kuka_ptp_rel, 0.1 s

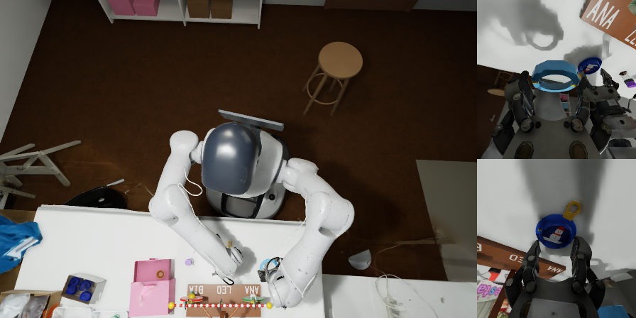R joints -140 99 137 -80 -127 -9 -58, 377 55 37, -3 1 -100, -79 61 3, 64. L joints -68 -74 81 -98 -104 35 -55, 374 223 133, -17 -14 -97, 59 -81 2, 86. Camera 328 77 1340, -31 -8 -95, -25 97 0

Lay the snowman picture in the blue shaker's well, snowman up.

R: PTP_REL {A1 0.22, A2 -0.12, A3 0.09, A4 0.01, A5 0.00, A6 0.07, A7 -0.13}
R: GRIP(64.0)
L: GRIP(46.6)
